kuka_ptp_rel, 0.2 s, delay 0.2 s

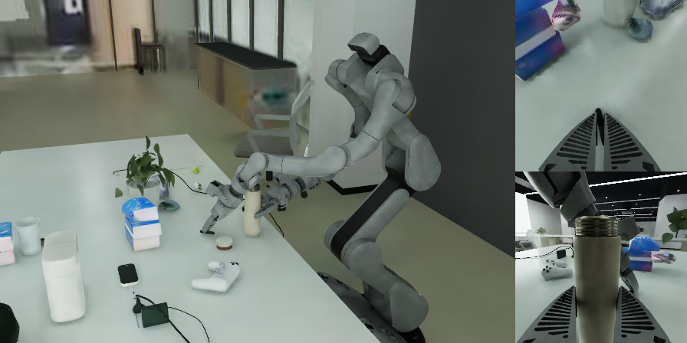R joints -91 -3 -9 -104 -6 15 7, 429 -78 98, 93 31 -20, 32 -95 0, 72. L joints 18 -3 41 -64 -2 53 -20, 599 -141 21, 38 -45 -81, -76 -65 0, 10. Camera 1026 1622 924, -32 -88 -34, -94 34 0

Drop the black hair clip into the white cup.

R: GRIP(30.9)
L: PTP_REL {A1 -0.06, A2 0.72, A3 -0.17, A4 -4.54, A5 -0.02, A6 4.06, A7 -0.50}
L: GRIP(0.0)
